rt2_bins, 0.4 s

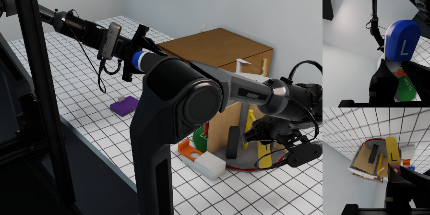R 355 -226 162, 36 56 -75, -93 30 -22, 20. L 231 16 284, 29 -95 -11, -44 -4 -90, 42. Camera -207 -587 626, 51 68 -53, 80 -60 0

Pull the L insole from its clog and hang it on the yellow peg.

0 136 133 120 148 152 100 255 128 128 128 128 128 128 175
